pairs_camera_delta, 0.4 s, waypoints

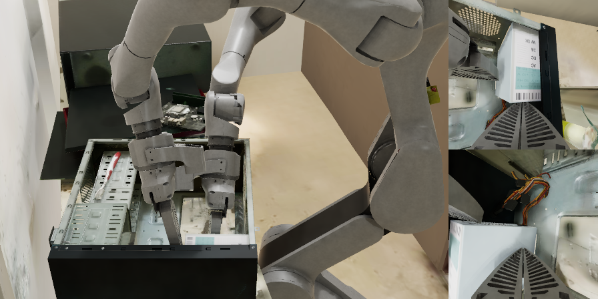R -25 240 1275, -7 99 -14, -9 13 99, 0. L -91 203 1200, 22 97 13, 1 13 -99, 0. Base. Camera 978, 0 -83 -56

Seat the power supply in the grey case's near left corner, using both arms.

R: position x=+0 y=-16 z=-2 rotation rx=-0.5 ry=-0.4 rz=+0.2 | L: position x=-5 y=-3 z=+5 rotation rx=+2.8 ry=-0.8 rz=+6.7 | base forward=+0 left=+0 turn_left=+0.0
